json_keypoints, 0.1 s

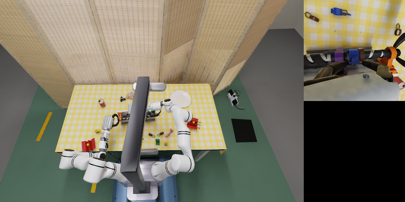R 419 65 232, 1 16 -99, -7 98 16, 31, tips -7 73 133, -6 126 140, -14 89 85, -32 88 81, -51 93 79. L 409 185 195, 42 -72 -55, 85 10 52, 22, tips 13 73 133, 16 119 139, 20 86 84, 37 87 77, 56 94 73. Camera -163 -44 1365, 53 -3 -85, -5 -100 1
{"right": {"points": [417.4, 46.0, 350.9, 421.0, 40.0, 228.4, 417.4, 90.3, 236.5], "thumb": [-7.3, 73.3, 133.3], "index": [-5.5, 126.5, 140.0], "middle": [-13.8, 88.7, 85.3], "ring": [-31.9, 88.1, 81.1], "little": [-51.0, 93.2, 78.5]}, "left": {"points": [358.1, 270.8, 261.3, 426.7, 186.8, 205.8, 391.1, 182.4, 184.2], "thumb": [12.9, 73.3, 133.0], "index": [15.6, 119.1, 139.3], "middle": [20.3, 86.5, 84.0], "ring": [37.4, 87.5, 77.2], "little": [55.5, 93.8, 72.5]}}

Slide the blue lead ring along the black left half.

{"right": {"points": [417.3, 47.3, 344.8, 420.8, 42.9, 222.5, 417.4, 90.8, 230.4], "thumb": [-7.4, 73.9, 133.1], "index": [-5.5, 126.3, 140.0], "middle": [-13.9, 88.7, 85.4]}, "left": {"points": [358.1, 270.8, 261.3, 417.2, 185.7, 200.1, 400.2, 183.6, 189.7], "thumb": [12.9, 73.1, 133.1], "index": [15.6, 118.8, 139.2], "middle": [20.2, 86.5, 83.9]}}
